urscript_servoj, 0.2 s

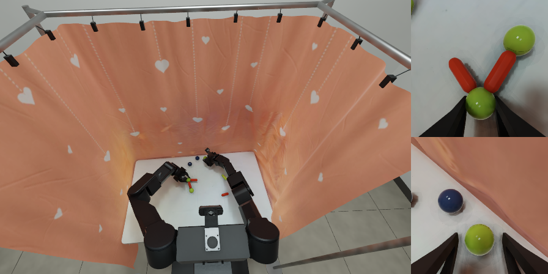R joints -51 0 29 -30 -15 32 25, 652 3 24, 52 57 -63, 73 -68 -1, 52. L joints 58 -31 -75 65 -37 -56 48, 473 145 27, -15 -62 -77, -72 61 -35, 33. Camera -117 26 1252, 63 -2 -78, -3 -100 -1
servoj([-0.8823, -0.0017, 0.4993, -0.5157, -0.2560, 0.5574, 0.4346]) # right
rq_move(122) # right
servoj([1.0155, -0.5399, -1.3061, 1.1323, -0.6412, -0.9757, 0.8338]) # left
rq_move(171) # left

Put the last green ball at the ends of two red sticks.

servoj([-0.8843, -0.0025, 0.5057, -0.5098, -0.2503, 0.5613, 0.4325]) # right
rq_move(117) # right
rq_move(189) # left
